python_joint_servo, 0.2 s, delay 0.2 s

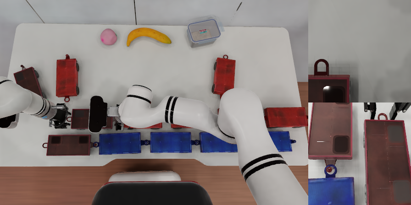R joints 78 117 -144 -59 -113 -58 164, 297 96 64, 7 26 -96, 100 -1 7, 34. L joints -37 -75 140 77 103 62 57, 304 283 44, 0 -8 -100, 100 0 0, 35. Camera 149 -8 858, 25 -3 -97, -2 -100 3
right.servo_j([1.356, 2.046, -2.514, -1.032, -1.964, -1.017, 2.857])
right.gripper.move(0.034)
left.servo_j([-0.644, -1.315, 2.441, 1.345, 1.805, 1.075, 0.991])
left.gripper.move(0.035)

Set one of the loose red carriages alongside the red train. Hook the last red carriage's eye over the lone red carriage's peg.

right.servo_j([1.273, 1.813, -2.468, -1.322, -1.935, -1.179, 3.135])
right.gripper.move(0.035)
left.servo_j([-0.684, -1.180, 2.381, 1.495, 1.747, 1.177, 0.837])
left.gripper.move(0.036)
